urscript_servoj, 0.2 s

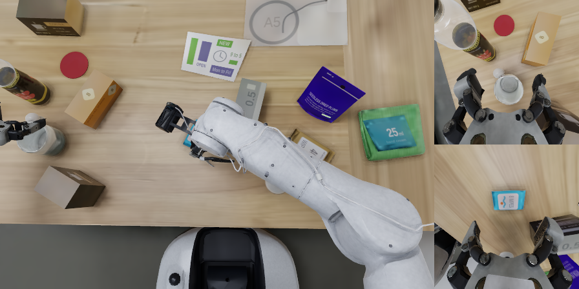R joints -14 -86 1 -59 -22 -4 65, 474 66 73, 13 23 -96, 89 -46 1, 119. L joints 15 -13 3 -73 8 -17 -21, 509 527 153, 64 -14 -76, -27 -96 -5, 107. Camera 314 -8 866, 17 4 -98, 1 -100 -4
servoj([-0.2467, -1.5056, 0.0219, -1.0295, -0.3774, -0.0674, 1.1405]) # right
rq_move(2) # right
servoj([0.2535, -0.2336, 0.0512, -1.2824, 0.1376, -0.3010, -0.3702]) # left
rq_move(28) # left

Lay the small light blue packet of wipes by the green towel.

servoj([-0.2541, -1.5215, 0.0170, -1.0004, -0.3817, -0.0788, 1.1287]) # right
rq_move(26) # left
